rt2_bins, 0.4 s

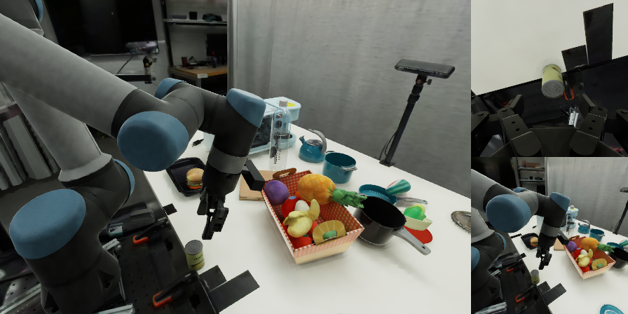R 271 -85 129, -32 9 -94, -28 -96 0, 70. Camera 127 -455 518, 46 74 -49, 85 -53 0

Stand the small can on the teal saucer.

0 128 129 128 128 128 128 45
